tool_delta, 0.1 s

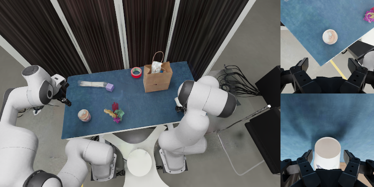R 323 1160 500, -14 73 67, -98 0 -20, 65. L -487 852 398, -1 100 0, 86 1 -51, 82. Camera 1202, -1 88 47, 100 2 0

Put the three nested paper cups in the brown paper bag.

R507498521499504499501 L500500500500500500501
